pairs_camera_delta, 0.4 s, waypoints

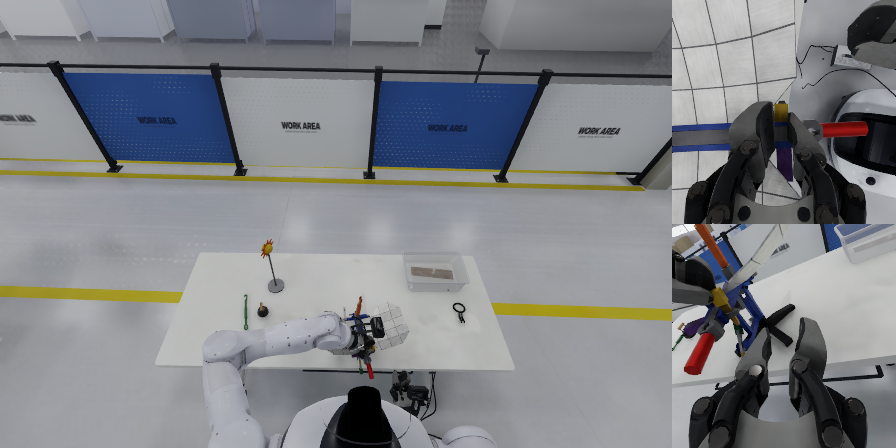R 227 538 1122, -10 -73 68, 91 20 36, 27. L 126 454 1144, 64 46 62, 14 72 -68, 11. Camera 1323, 0 -70 -71

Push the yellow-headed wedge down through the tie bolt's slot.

R: position x=+0 y=+0 z=+0 | L: position x=+0 y=+1 z=-1 rotation rx=-0.1 ry=+0.2 rz=+0.1 grip=+11
